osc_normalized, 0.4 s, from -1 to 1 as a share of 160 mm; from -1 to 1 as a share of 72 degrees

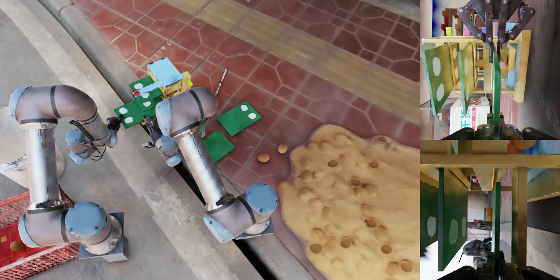R 630 129 226, 90 44 0, 0 0 -100, 7. L 643 253 227, 72 -69 1, 1 -1 -100, 7. Camera -335 -2 1546, 51 -13 -85, -14 -99 6

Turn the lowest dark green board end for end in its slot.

[-0.049, -0.022, 0.001, 0.000, 0.000, 0.000, 0.49, -0.006, 0.001, 0.000, 0.000, -0.003, 0.000, 0.99]
